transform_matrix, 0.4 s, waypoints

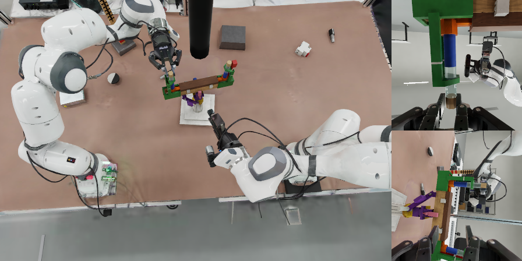R 115 -64 386, 90 36 -25, 21 14 97, 44. L 281 84 431, -98 -20 -1, 20 -98 -5, 18. Camera -177 11 1164, 29 -1 -96, -6 -100 0
right matrix: -0.383 0.212 0.899 0.115 0.922 0.141 0.359 -0.064 -0.050 0.967 -0.249 0.386; gripper: 0.044
left matrix: -0.003 0.201 -0.980 0.281 0.045 -0.979 -0.201 0.084 -0.999 -0.045 -0.006 0.431; gripper: 0.018

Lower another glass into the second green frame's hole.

right matrix: -0.379 0.215 0.900 0.115 0.924 0.143 0.355 -0.064 -0.052 0.966 -0.253 0.386
left matrix: -0.003 0.199 -0.980 0.281 0.047 -0.979 -0.199 0.084 -0.999 -0.046 -0.007 0.423; gripper: 0.000
